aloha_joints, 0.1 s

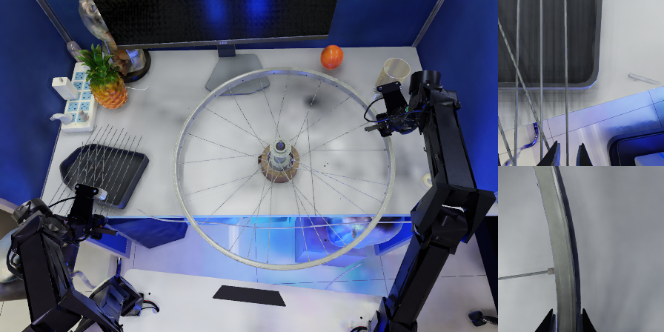R joints -5 126 114 -56 -12 -26, 520 -312 91, 35 16 -92, 39 -92 -1, 13. L joints 49 62 35 -45 27 55, 194 413 55, 49 -10 -86, -16 -99 2, 11. Camera 12 -14 886, 40 7 -91, 11 -99 -2
[0.864, 1.086, 0.605, -0.780, 0.475, 0.965, 0.12, -0.086, 2.198, 1.998, -0.980, -0.206, -0.449, 0.15]

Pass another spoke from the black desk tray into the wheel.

[0.827, 1.110, 0.583, -0.714, 0.448, 0.911, 0.12, -0.086, 2.198, 1.998, -0.980, -0.206, -0.449, 0.00]
